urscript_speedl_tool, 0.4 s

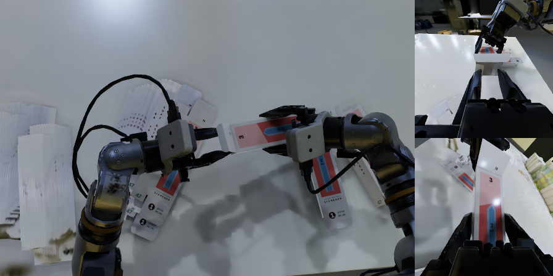R 100 813 220, -83 53 15, -12 -45 88, 51. L 24 788 194, 94 25 24, 25 1 -97, 27. Camera 916, 0 97 25, 100 0 0

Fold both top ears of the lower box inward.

speedl(in_tool([0.000, 0.000, 0.000, 0.00, 0.00, 0.00]), a=5) # right
rq_move(135) # right
speedl(in_tool([0.007, -0.002, -0.114, 0.01, 0.01, 0.00]), a=5) # left
rq_move(172) # left
